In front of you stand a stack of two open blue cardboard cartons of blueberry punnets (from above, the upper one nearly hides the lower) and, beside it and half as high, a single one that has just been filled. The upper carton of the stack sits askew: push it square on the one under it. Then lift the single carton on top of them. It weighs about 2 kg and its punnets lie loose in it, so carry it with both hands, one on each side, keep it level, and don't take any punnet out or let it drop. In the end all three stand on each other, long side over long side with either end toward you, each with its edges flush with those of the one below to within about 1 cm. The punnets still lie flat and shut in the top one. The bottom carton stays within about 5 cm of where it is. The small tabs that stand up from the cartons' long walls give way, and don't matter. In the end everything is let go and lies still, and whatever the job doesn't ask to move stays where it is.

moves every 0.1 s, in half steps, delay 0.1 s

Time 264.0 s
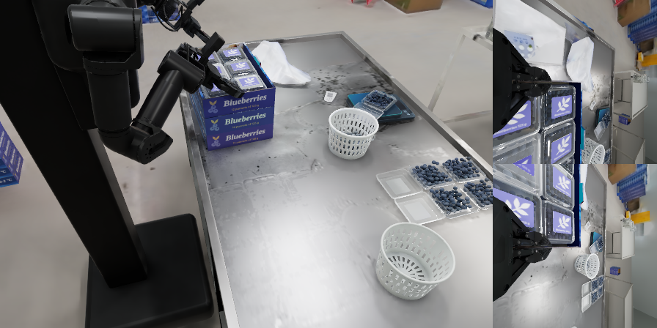C544 R493672514572566522530500404004e419652424 L465672606566572520529500404004e346620571

R496504500 L494506498
R496504500 L494506498
R496502500 L494506498
R498502502 L494506498
R498502498500500500514 L494506500500498502514
R498502496500500500513 L494506502500498502513
R500492496502500500510 L498494504500500500511
R502482502 L502482500
R512462505e519502517 L514462503
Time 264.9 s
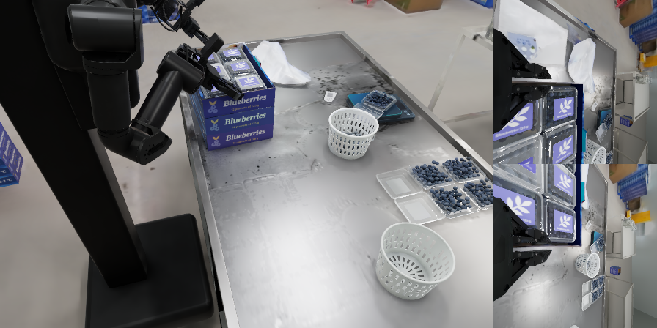C544 R492673513572566522530499405014e420652424 L464673607565574521530500405015e346620571

R524444507e525500533 L526444507
R536436498502498496500 L531434525502504496500
R537442488502494498500 L526438535502506496500
R540458454502490498500 L507456564504510496500
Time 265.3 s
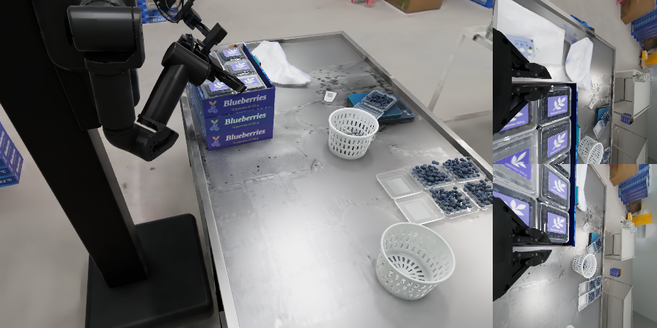C544 R496663512570567524533499406014e423652426 L467663609564574518528499404016e349618577

R543470428504488498500 L494470582502516496500
R540486420502490496500 L478490581502512500500
R533490429500492496500 L477498567502510502500
R520494453e533492433 L484500543502506500500
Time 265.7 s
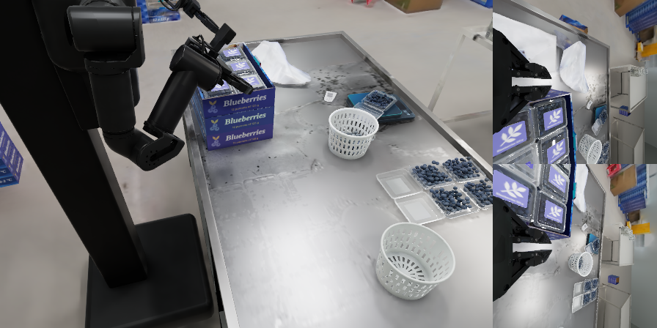C544 R501660501568566531542500409014e427652419 L465660623567573512518499402016e349611582

R517492469502500498500e535490446 L493498530
R511494488 L500498510
R506492498 L504494504
R504492502 L504494502
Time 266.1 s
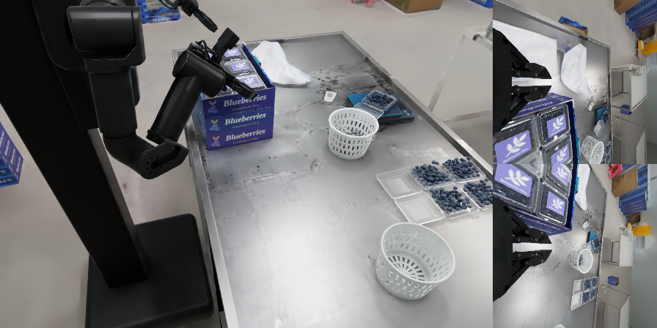C544 R503661495568566532543500410014e431650410 L463661627567573512517500401016e348608583

R502492502 L504494502
R502492502 L504494502
R504494502 L506494502
R502496500 L504494500
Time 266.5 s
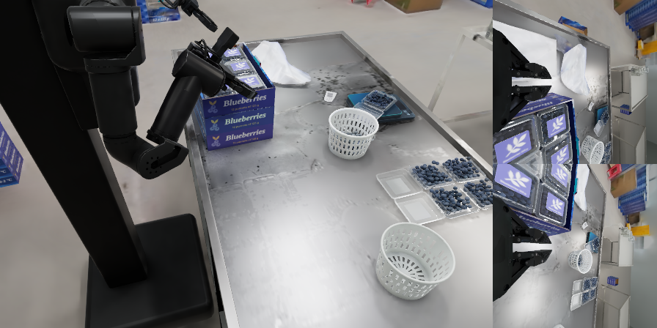C544 R503660495568566532543500410014e431650410 L463660628567573512517500401016e348608583

L504496500
hold
hold
hold
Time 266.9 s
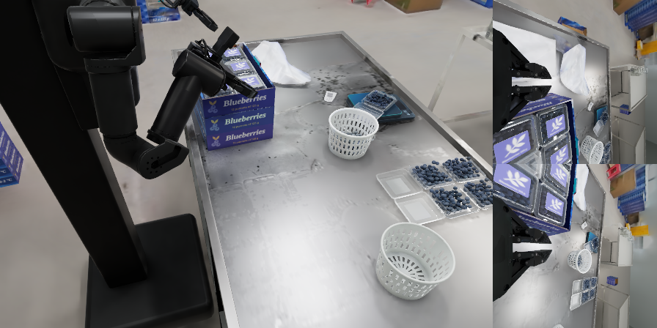C544 R503660495568565532543500410014e431650410 L463660628567573512517500401016e348608583

hold
hold
hold
hold
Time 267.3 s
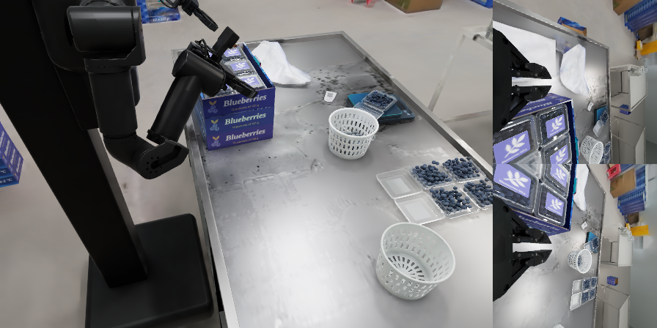C544 R503660495568566532543500410014e431650410 L463660628568573512517500401016e348608583

hold
hold
hold
hold
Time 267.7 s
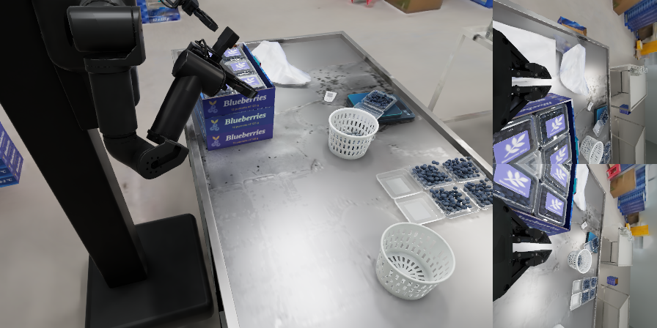C544 R503660495568566532543500410014e431650410 L463660628568573512517500401016e348608583

hold
hold
hold
hold
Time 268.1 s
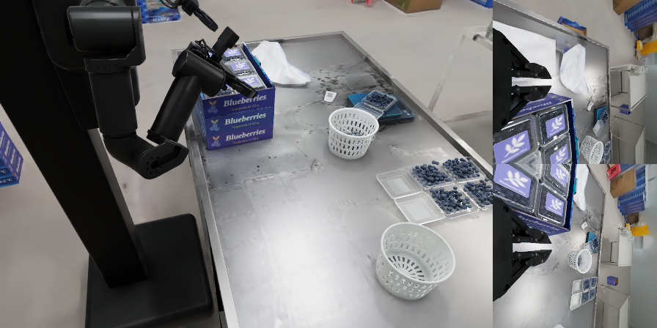C544 R503660495568566532543500410014e431650410 L463660628568573512517500401016e348608583

done
